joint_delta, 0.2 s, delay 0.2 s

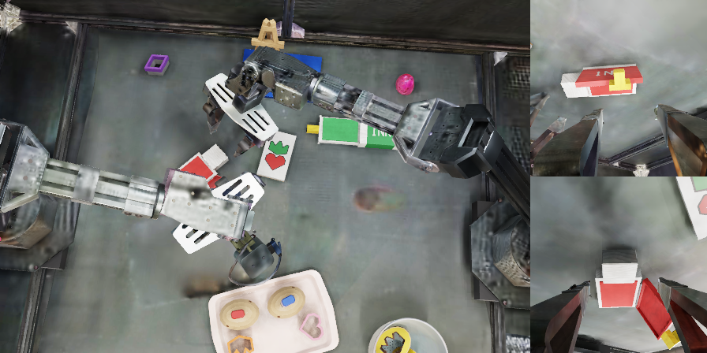R joints -24 49 -40 21 74 105, 166 101 62, -28 24 -93, -69 -73 2, 57. L joints -4 15 6 13 86 37, 28 119 132, 25 27 -93, -71 71 1, 44. Camera -149 16 1015, 25 1 -97, 7 -100 1

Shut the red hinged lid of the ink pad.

R497497497502499501501 L500507493509498498500
